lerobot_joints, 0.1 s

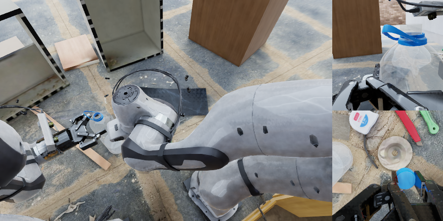R joints 31 -39 7 -170 6 132 -90, 237 -40 187, 0 -1 -100, -86 -52 0, 30. L joints -8 8 26 -149 -78 80 -24, 379 60 262, 3 -100 2, -100 -3 0, 83. Camera -39 11 858, 47 -28 -84, -51 -86 0
{"right_j1.pos": 31.4, "right_j2.pos": -38.6, "right_j3.pos": 7.4, "right_j4.pos": -169.9, "right_j5.pos": 6.0, "right_j6.pos": 131.6, "right_j7.pos": -90.1, "right_grip.pos": 34, "left_j1.pos": -8.0, "left_j2.pos": 8.2, "left_j3.pos": 26.0, "left_j4.pos": -148.8, "left_j5.pos": -77.5, "left_j6.pos": 79.6, "left_j7.pos": -24.3, "left_grip.pos": 94}

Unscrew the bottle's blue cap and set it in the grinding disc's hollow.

{"right_j1.pos": 31.6, "right_j2.pos": -26.2, "right_j3.pos": 8.2, "right_j4.pos": -173.5, "right_j5.pos": 6.7, "right_j6.pos": 147.7, "right_j7.pos": -89.8, "right_grip.pos": 0, "left_j1.pos": -8.0, "left_j2.pos": 8.2, "left_j3.pos": 26.0, "left_j4.pos": -148.8, "left_j5.pos": -77.5, "left_j6.pos": 79.6, "left_j7.pos": -24.3, "left_grip.pos": 49}
